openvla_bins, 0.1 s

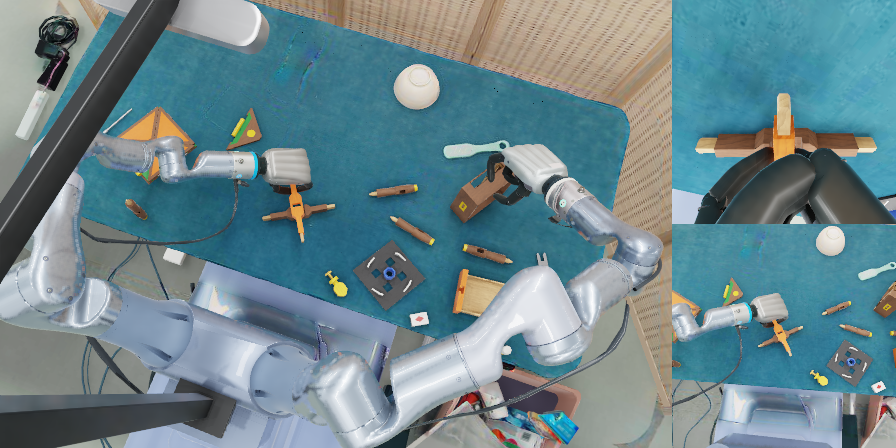R 294 -68 999, -61 36 70, -21 -93 30, 25, tips -21 91 116, -41 111 144, -39 76 93, -50 75 74, -64 75 60. L -98 -76 1254, 7 60 79, 98 -18 5, 11, tips 9 97 114, 33 105 145, 30 72 85, 43 79 70, 57 75 56. Camera 1224, 0 -30 -95

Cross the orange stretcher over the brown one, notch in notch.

128 128 128 128 128 128 70 128 128 128 128 128 128 128 128 128 128 128 128 128 128 128 128 129 130 128 128 128 0 128 128 128 128 128 128 128 128 128 128 128 128 128 128 128
